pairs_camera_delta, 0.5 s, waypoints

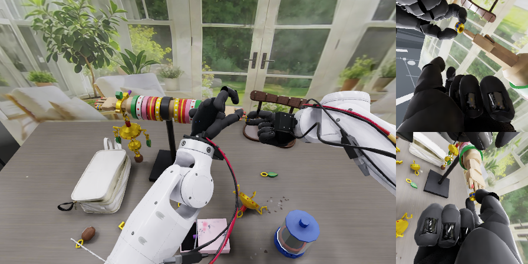R 147 -40 612, -80 -48 37, -4 -57 -82, 16, tips -13 -140 202, -3 -155 195, -10 -117 108, 4 -115 106, 15 -113 97. L 106 -69 542, 95 -24 21, -30 -89 34, 14, tips -8 146 194, -1 154 180, -8 129 111, 4 125 96, 20 119 86. Camera 690, -1 -73 -68

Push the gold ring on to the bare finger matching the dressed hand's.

R: position x=-9 y=+2 z=-2 rotation rx=+0.0 ry=+0.3 rz=+0.5 grip=-6 thumb thumb_x=+0 thumb_y=+0 thumb_z=+0 index index_x=+0 index_y=+0 index_z=+0 middle middle_x=+0 middle_y=+0 middle_z=+0 little little_x=+0 little_y=+0 little_z=+0 | L: grip=+2 thumb thumb_x=+1 thumb_y=+0 thumb_z=+0 middle middle_x=+0 middle_y=+0 middle_z=+0 ring ring_x=+0 ring_y=+0 ring_z=+0 little little_x=+0 little_y=+0 little_z=+0
